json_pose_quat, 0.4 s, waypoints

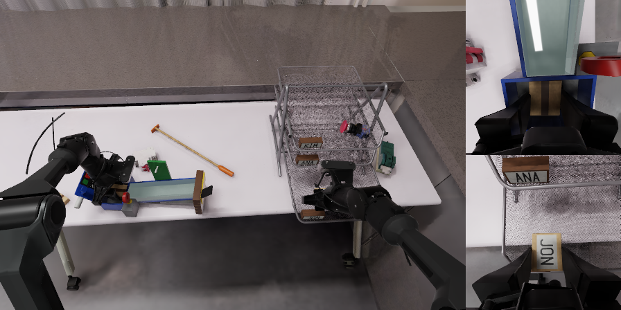R 325 -273 105, 48 2 -88, -1 -100 -2, 42. L 411 322 27, -1 -10 -100, -99 14 0, 42. Camera 7 -2 773, 57 -4 -82, -4 -100 1
{"right": {"position": [0.325, -0.273, 0.105], "rotation": [0.010, -0.969, 0.005, -0.246], "gripper": 0.042}, "left": {"position": [0.411, 0.322, 0.027], "rotation": [0.038, 0.656, -0.753, 0.032], "gripper": 0.042}}

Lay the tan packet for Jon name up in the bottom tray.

{"right": {"position": [0.366, -0.279, 0.073], "rotation": [-0.002, -0.962, 0.002, -0.275], "gripper": 0.035}, "left": {"position": [0.410, 0.322, 0.027], "gripper": 0.035}}
